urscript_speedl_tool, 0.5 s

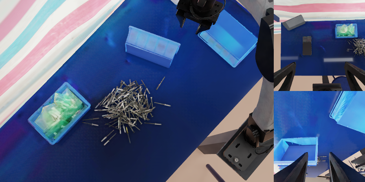R 142 852 340, -14 95 -27, 91 1 -42, 38. L -223 641 -127, -36 88 33, 69 1 72, 90. Camera 959, 0 98 19, 100 0 0

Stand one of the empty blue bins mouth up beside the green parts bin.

speedl(in_tool([0.002, 0.001, 0.005, 0.01, -0.01, 0.03]), a=5) # right
rq_move(148) # right
speedl(in_tool([0.000, 0.000, 0.000, 0.00, 0.00, 0.00]), a=5) # left
rq_move(0) # left
